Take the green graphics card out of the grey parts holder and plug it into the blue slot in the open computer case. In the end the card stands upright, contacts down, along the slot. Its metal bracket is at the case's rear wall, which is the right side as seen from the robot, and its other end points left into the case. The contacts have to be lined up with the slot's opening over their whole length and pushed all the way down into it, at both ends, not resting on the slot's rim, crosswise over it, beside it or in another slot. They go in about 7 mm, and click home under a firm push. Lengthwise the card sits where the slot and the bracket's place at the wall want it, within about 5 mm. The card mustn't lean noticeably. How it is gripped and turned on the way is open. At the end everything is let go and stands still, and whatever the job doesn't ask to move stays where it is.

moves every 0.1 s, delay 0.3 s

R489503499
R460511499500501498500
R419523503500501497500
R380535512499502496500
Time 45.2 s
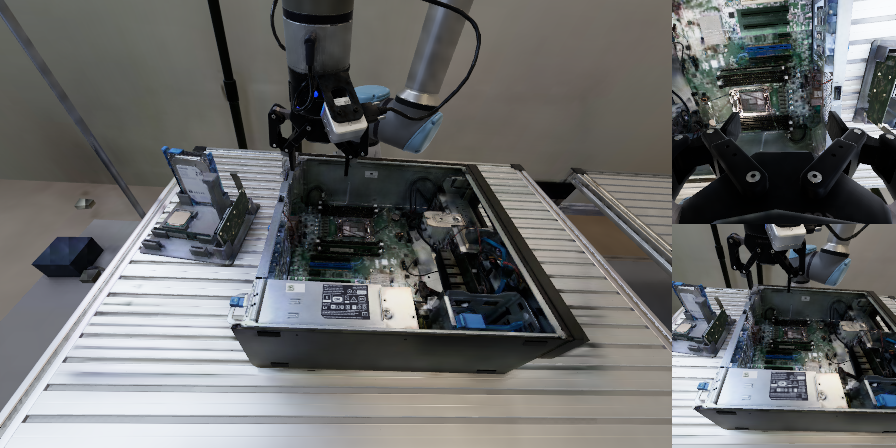C546 R497567345503600509599498489088

R395530512499502496500
R382536524498502496500
R385537533498502496500
R399533534498502496500
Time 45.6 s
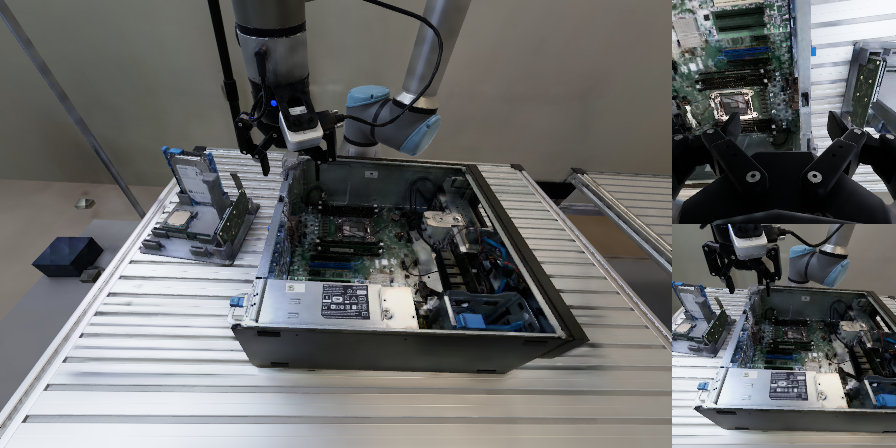C546 R478573346505599509599496488088

R426525528498501497500
R454516519
R475508511
R487504505
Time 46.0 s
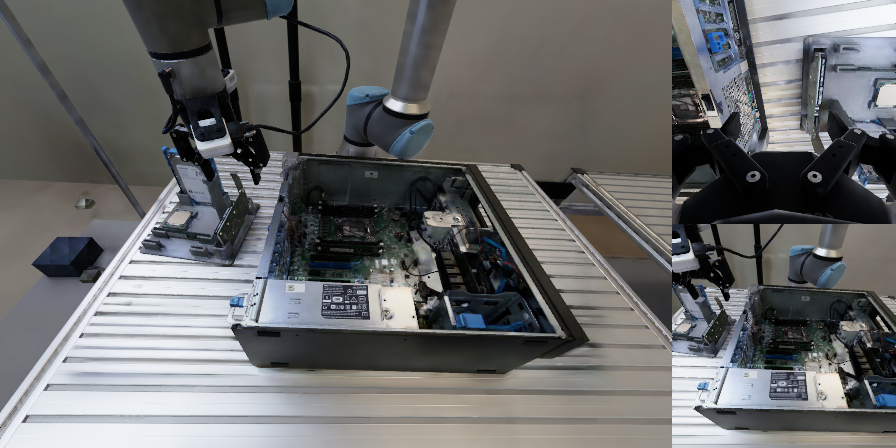C546 R453581353509599507599492486088

R494502502
R497500500
hold
hold
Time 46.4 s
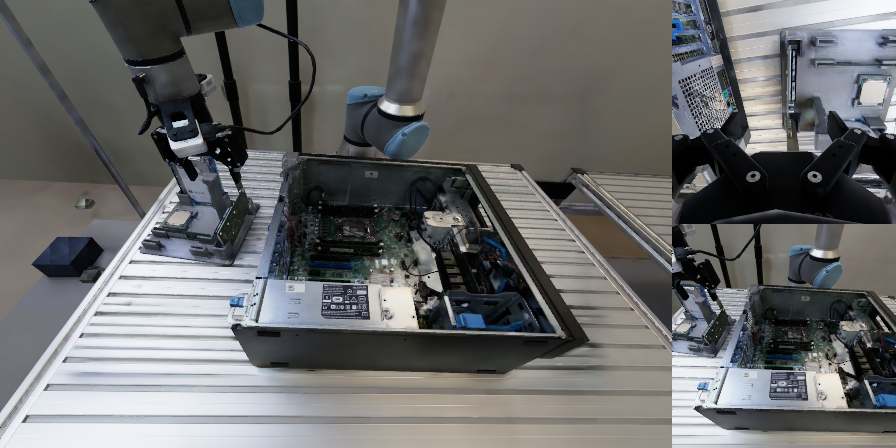C546 R446583356510599507599491486088

R502499499
R502500499
R502500499
hold
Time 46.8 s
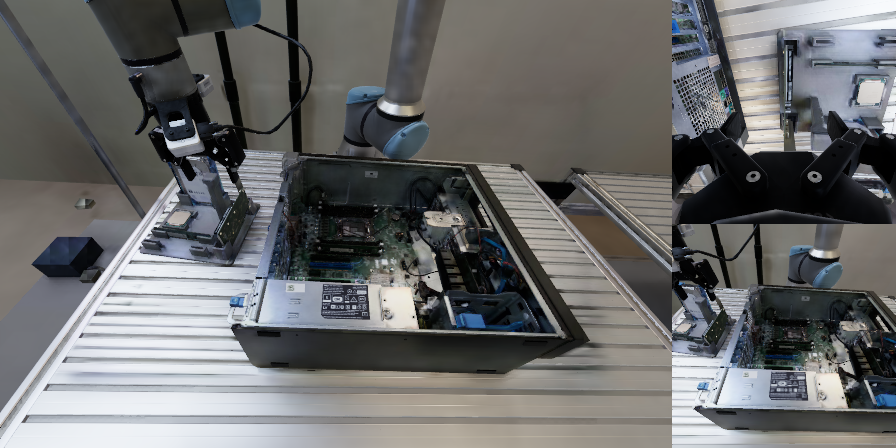C546 R446583356510599506599491486088

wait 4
R500506501501500500460
R500512501501500500460
R500518501501500500460
R500522501
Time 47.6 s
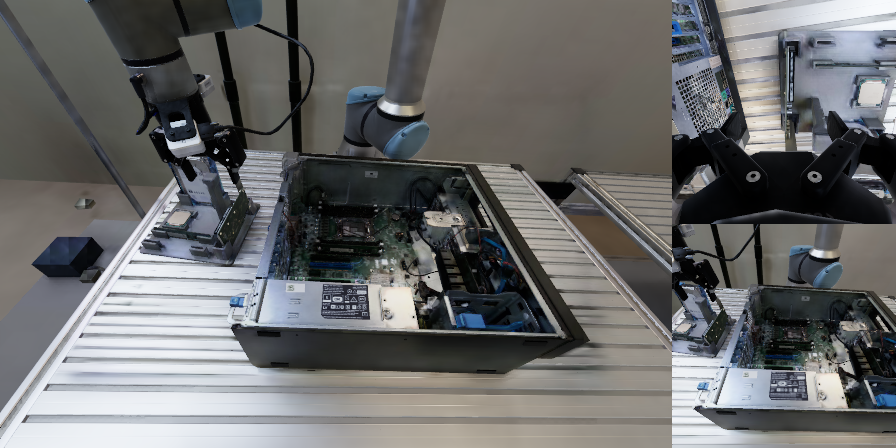C546 R446583356510599506599491486088

R500524501500500500460
R500525501500500500476
R499521501500500500487
R499522500500500500487
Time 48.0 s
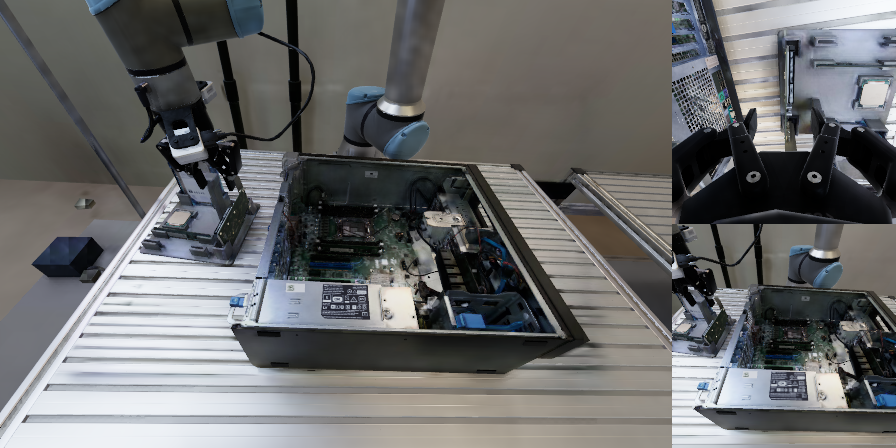C546 R447587356510599507599491486047

R499522500
R499524500
R499525501
R499525501
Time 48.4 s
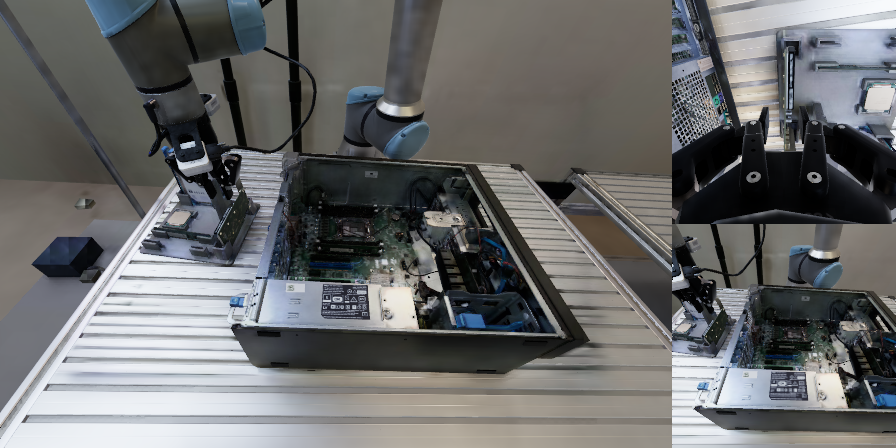C546 R447591356509599507599492486034

R499523501
R499522501
R499520501
R499518500
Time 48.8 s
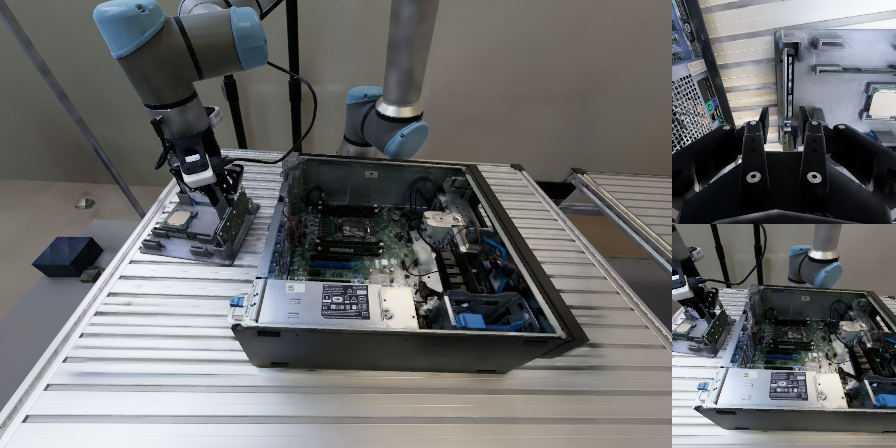C546 R447598356509599507599492486034

R499517500
R499515500
R500514500
R500513500
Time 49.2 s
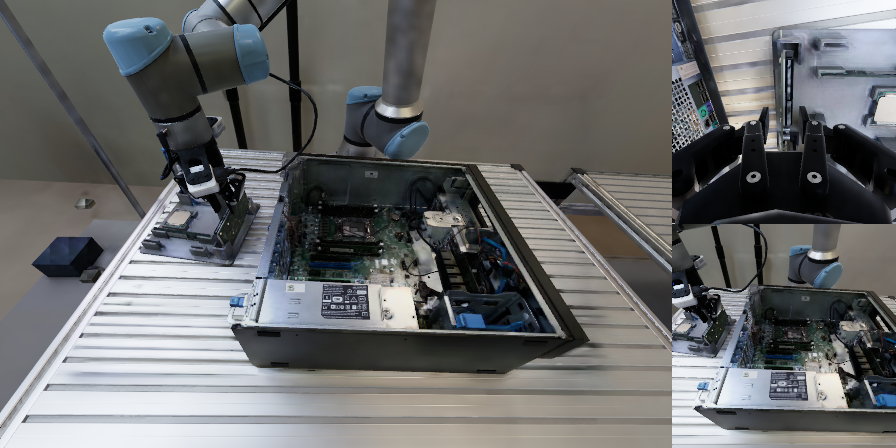C546 R447602356509599507599492486034

R500512500
R500511500
R499510500
R499509500
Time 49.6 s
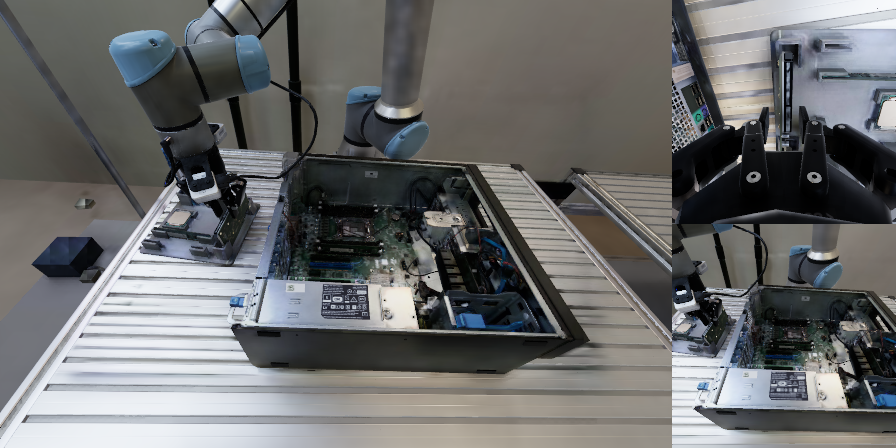C546 R447605356509599507599492486034

R499508500
R500507500
R500507500
R500506500
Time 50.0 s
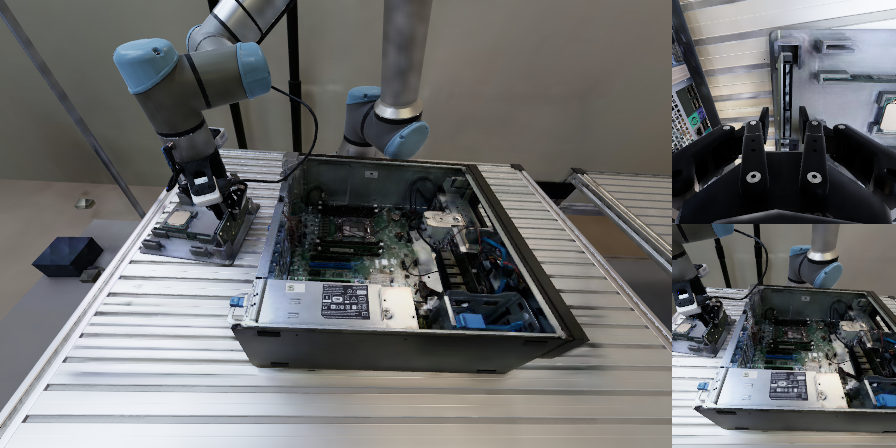C546 R447607356509599507599492486034

R500506500
R499506500
R499506500
R499505500
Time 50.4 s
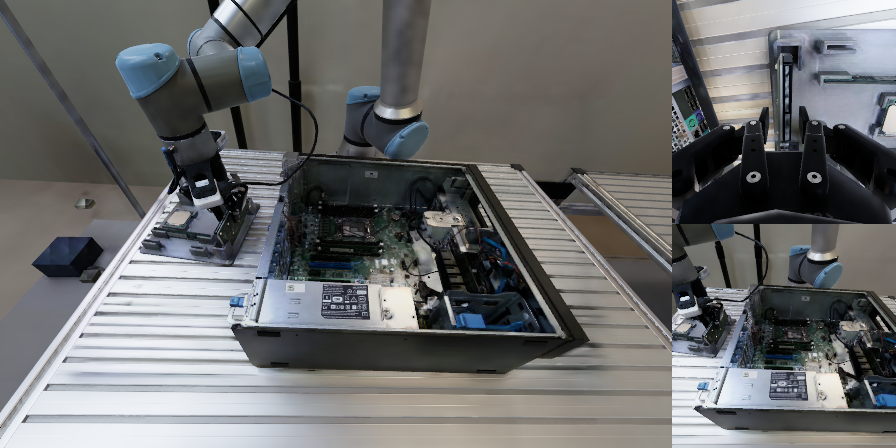C546 R447608356509599507599492486034

R500505500
R500505500
R500506500
R500506500
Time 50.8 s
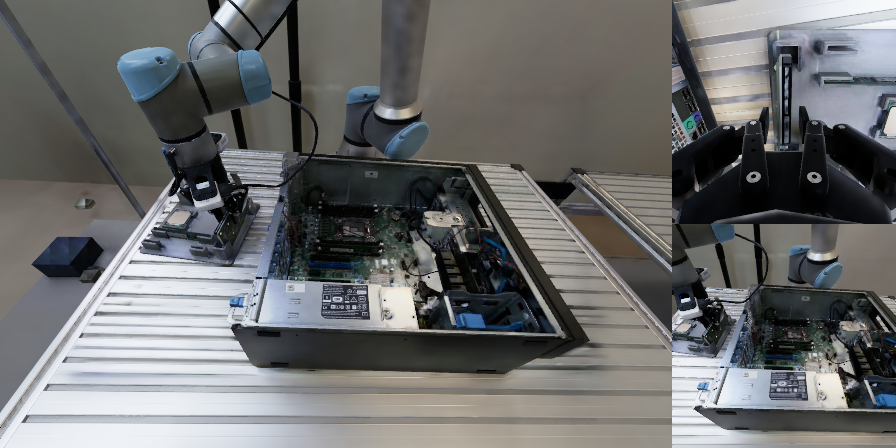C546 R447609356509599507599492486034

R499505500
R499504500
R499503500
R500502500
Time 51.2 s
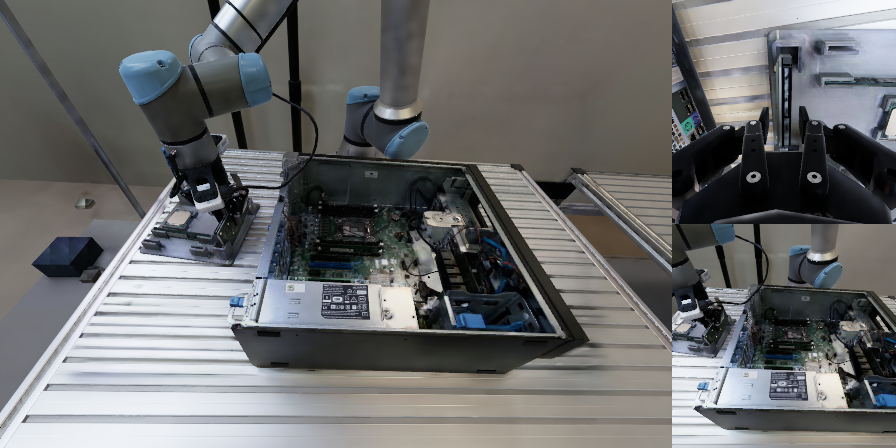C546 R447610356509599507599492486034

hold
hold
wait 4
R500500500500500500466
R500500500500500500466
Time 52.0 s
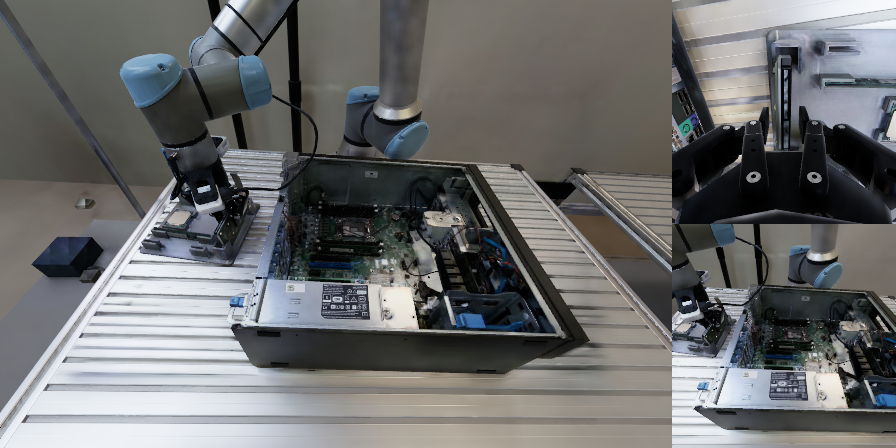C546 R447611356510599507599491486034

R500500500500500500466
hold
R500500500500500500480
R500500500500500500486
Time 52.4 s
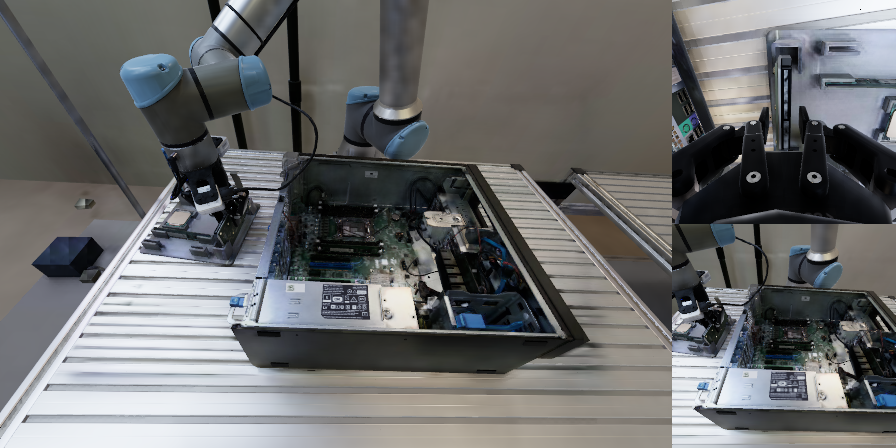C546 R447611356510599507599491486027

R500500500500500500486
R500500500500500500486
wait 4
R500490500
R500479500
R500462500
R499447500
R499433500498500502490
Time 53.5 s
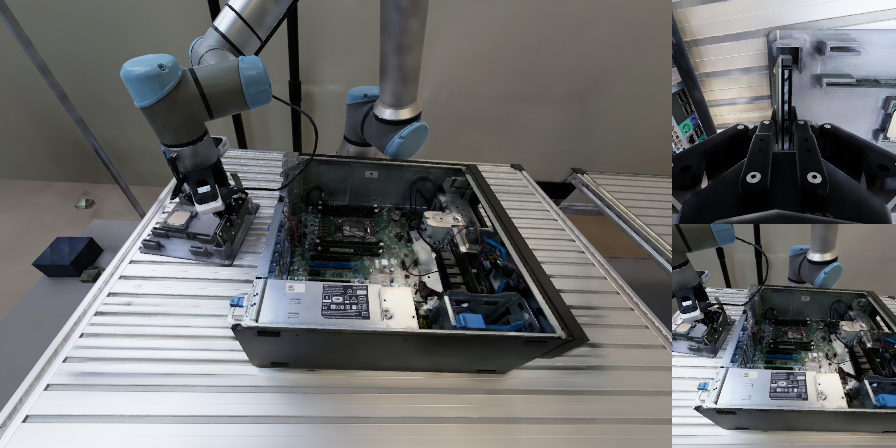C546 R447611356510599507599491486014

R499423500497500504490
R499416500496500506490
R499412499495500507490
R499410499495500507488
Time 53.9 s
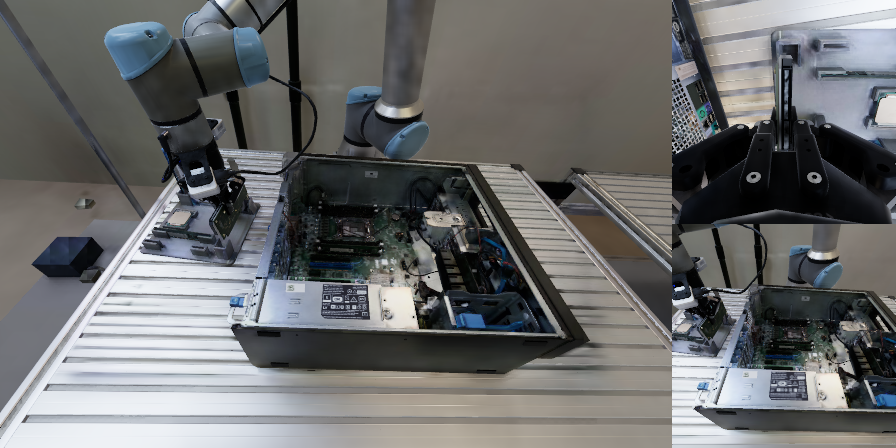C546 R447598356509599507599492486014

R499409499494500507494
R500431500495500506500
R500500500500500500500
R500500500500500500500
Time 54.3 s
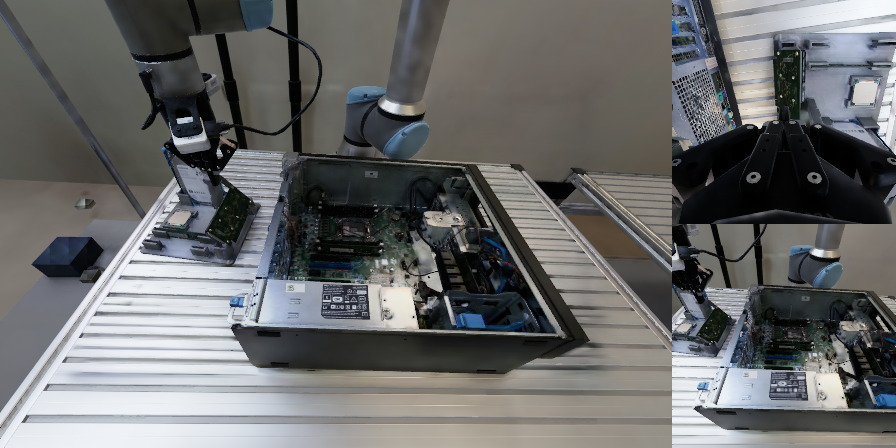C546 R446577356504600503599497487000

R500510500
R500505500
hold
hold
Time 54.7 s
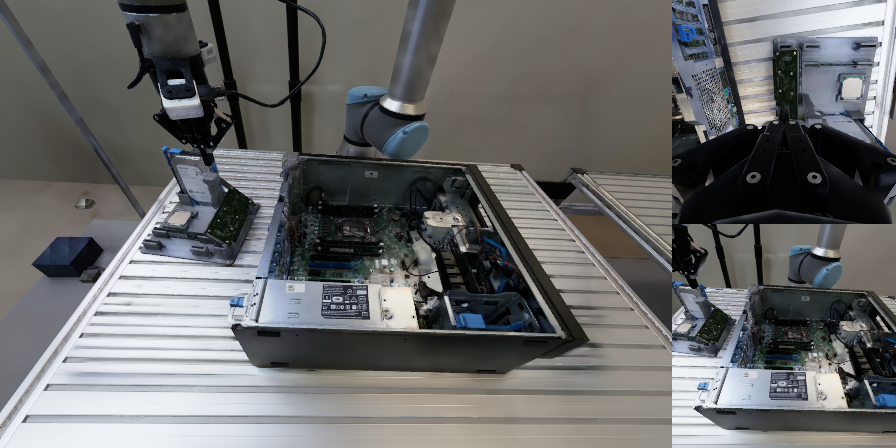C546 R446572356502600502599498487000

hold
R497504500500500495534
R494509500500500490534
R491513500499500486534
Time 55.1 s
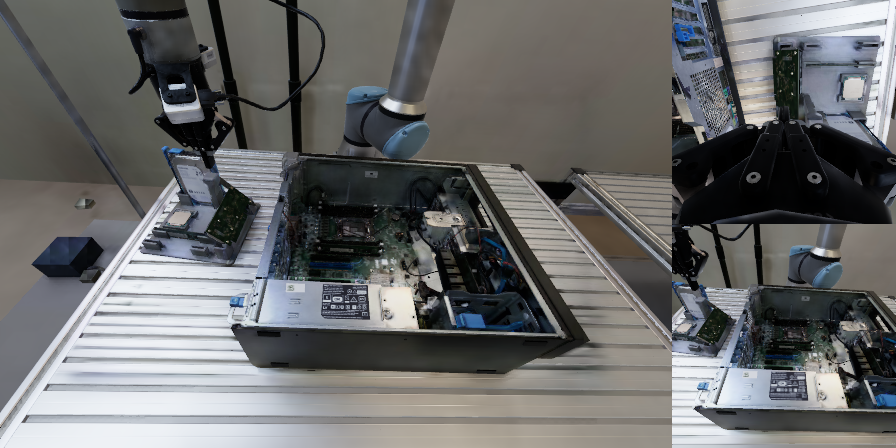C546 R446572356502600502599498487000

R491513500499500486534
R490515500499500485521
R489516500499501484505
R488517500499501482500
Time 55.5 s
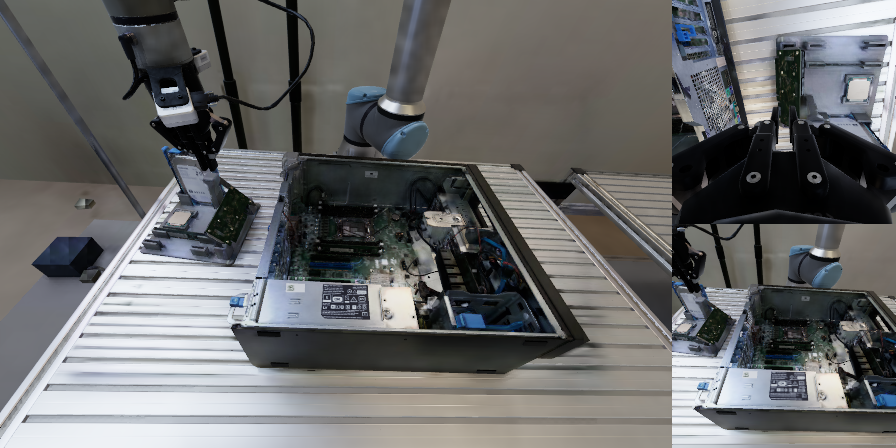C546 R445574356510599502599490487029

R490515500499501484500
R489515500499501484500
R489516501499500483500
R488517501499500482500
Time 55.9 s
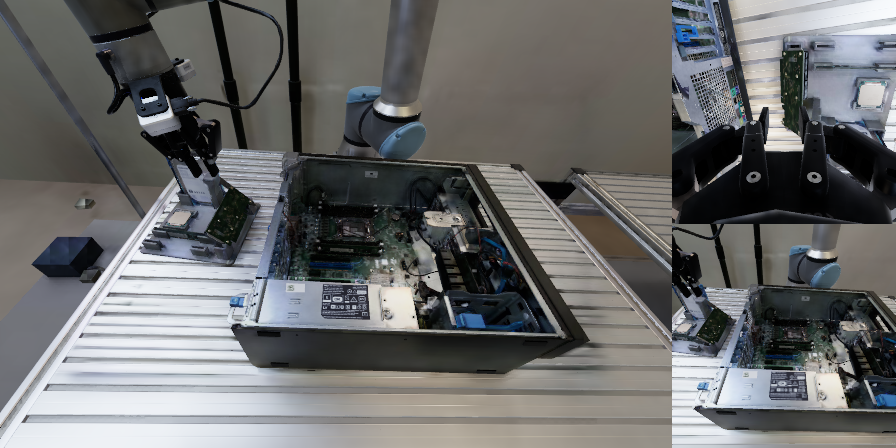C546 R442578356524597501596477486034

R490515501499500484500
R489515500499500484500
R489515500499501483500
R488517500499501482500
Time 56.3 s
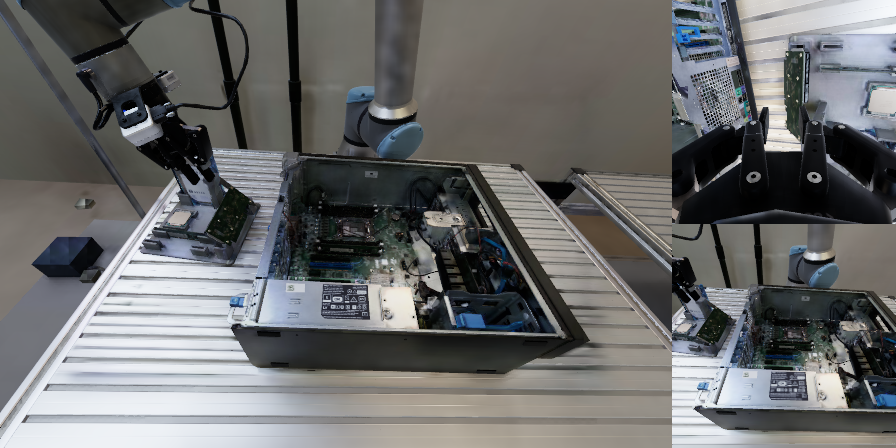C546 R440582356537593500592463487034

R490514500499501484500
R490516500499501484500
R491517500499500483500
R491518500499500482500
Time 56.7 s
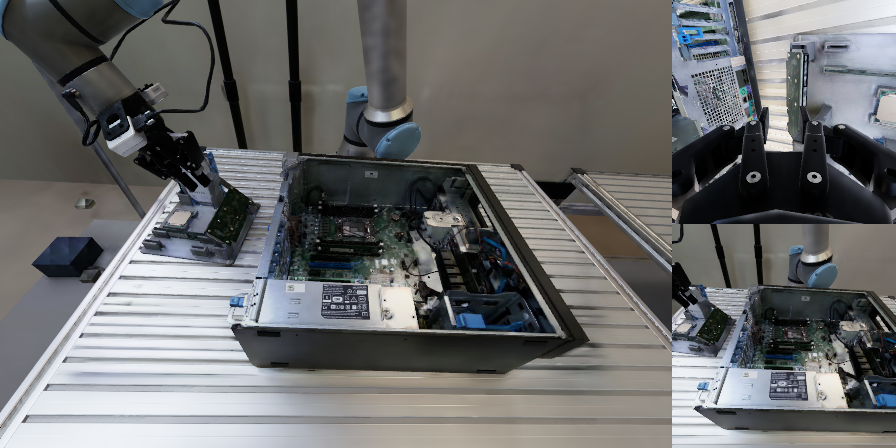C546 R437586356550587499586451487034

R492516500499500484500
R496517500499500488500
R500518500499501492500
R503520500500501495500
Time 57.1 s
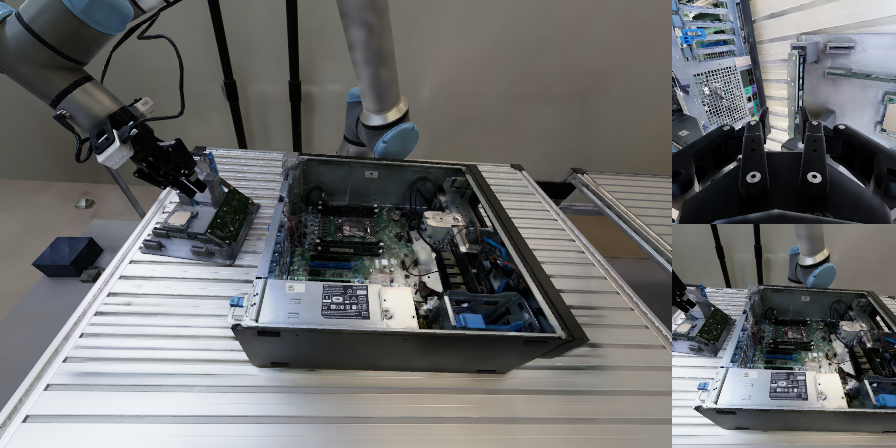C546 R435590356561579499578439487034

R505522500
R506523500
R507523500
R507521500
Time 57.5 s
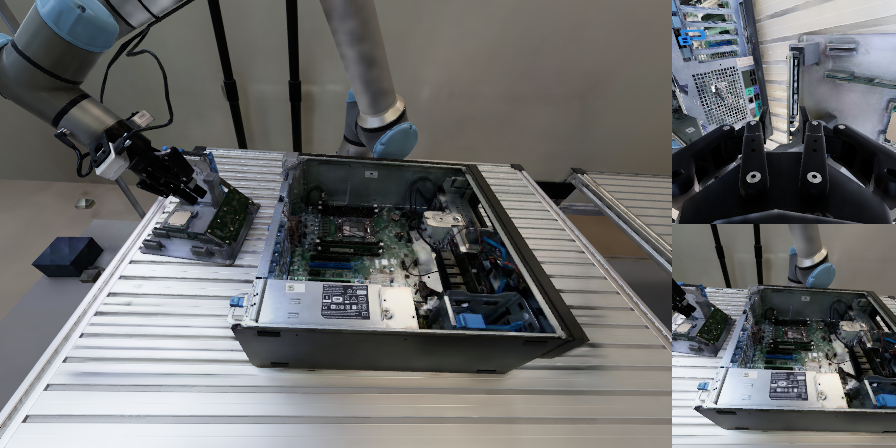C546 R435594356566575498574434487034

R508519500
R509516500
R510514500
R510513500
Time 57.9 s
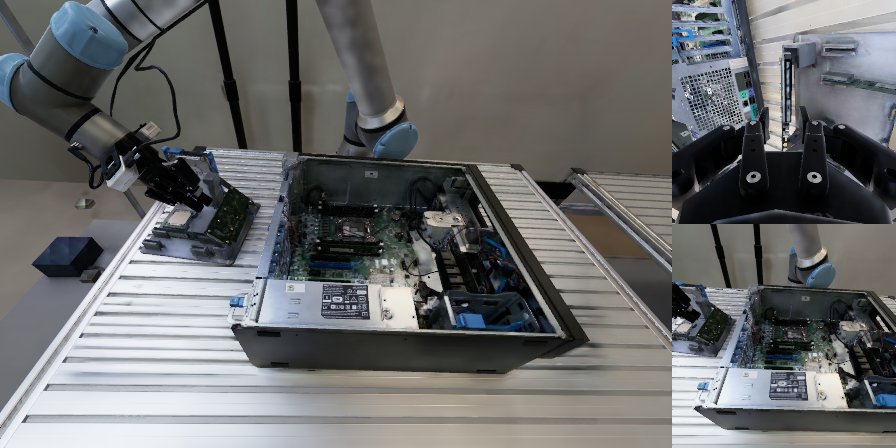C546 R437600356567574498573434486034

R510511499
R509510499
R508509499
R508508499
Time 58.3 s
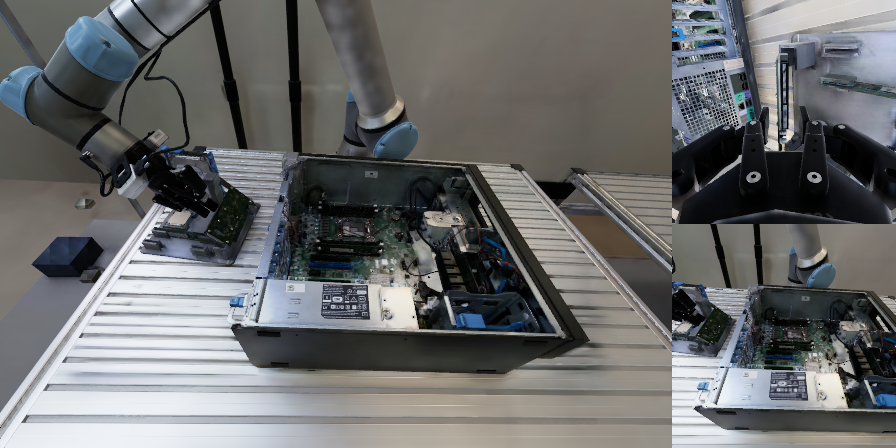C546 R439603356567574498573433486034

R506505500
R505505500
R505504500
R504503499
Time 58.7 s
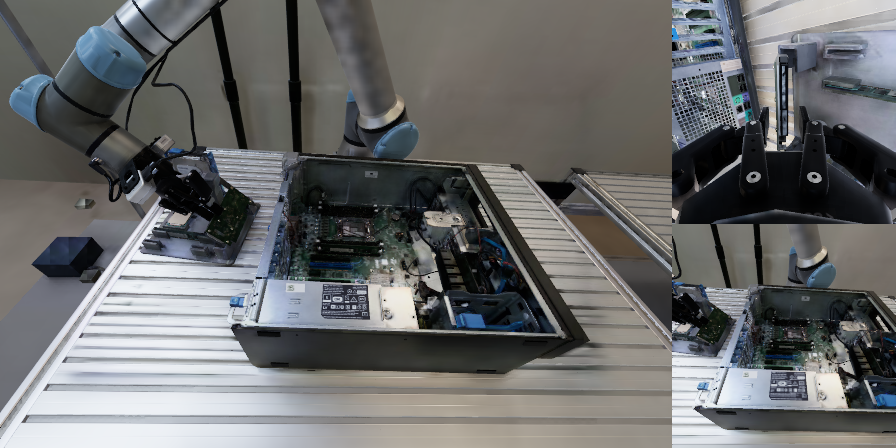C546 R441605356567574498573433486034

R504503499
R504503499
R504503499
R503503500
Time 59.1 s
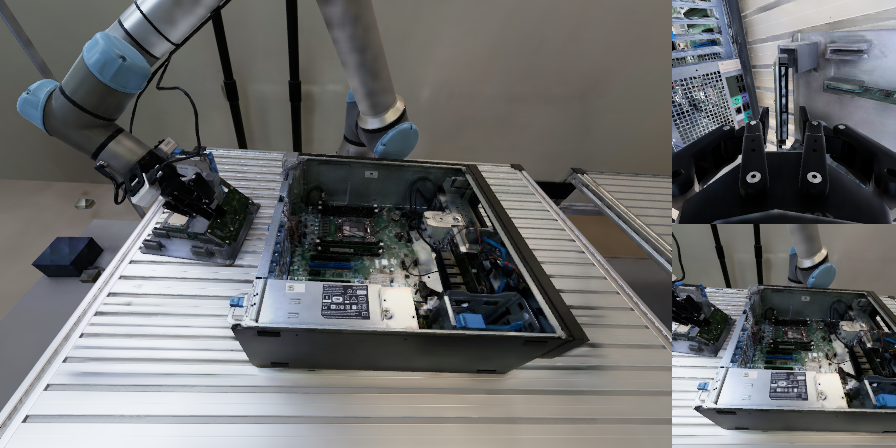C546 R442607356567574498573433486034

R503502500
R503502500
R503502499
R503502499
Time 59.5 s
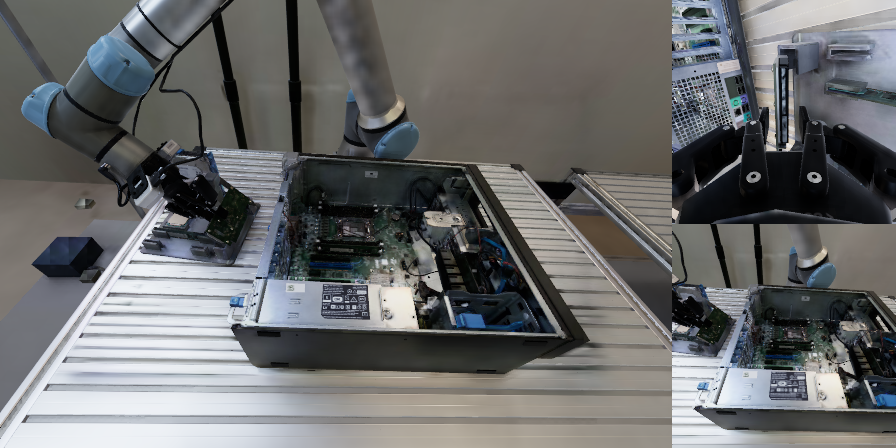C546 R443608356567574498573433486034

R503502499
R503502499
R503502500
R502501500
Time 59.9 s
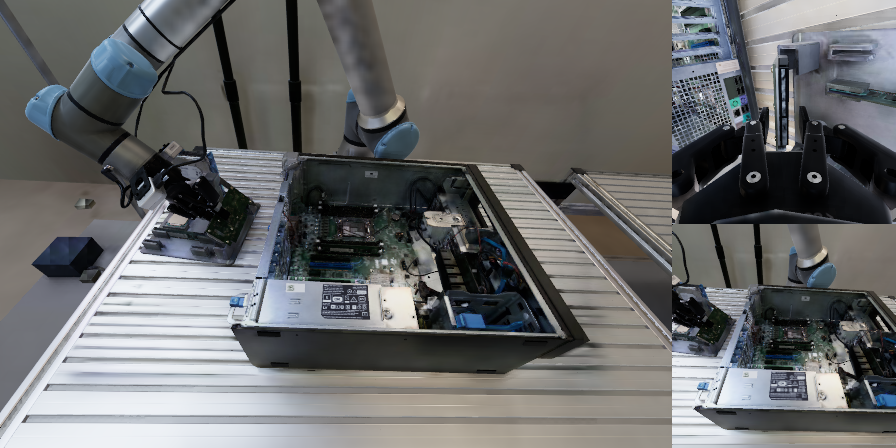C546 R444608356567574498573433486034

R502501500
hold
hold
hold
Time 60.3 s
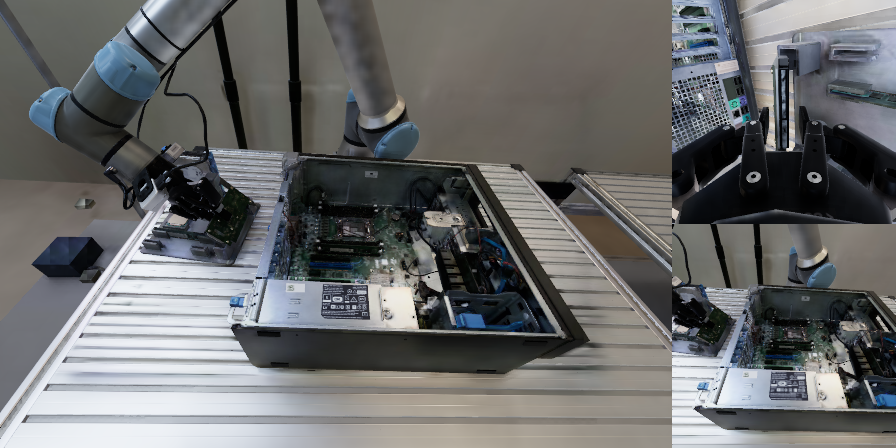C546 R444609356567574498573433486034

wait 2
R500499499499500500466
R500500499499500500466
R500500500500500499466
hold
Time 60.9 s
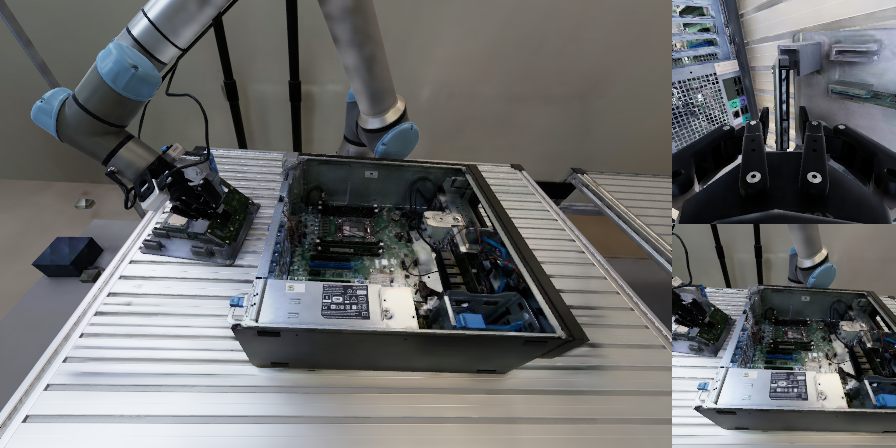C546 R445609356567574498573433486034

R500500500500500499480
R500501501500500500486
R500501500500500500486
R500501500500500500486
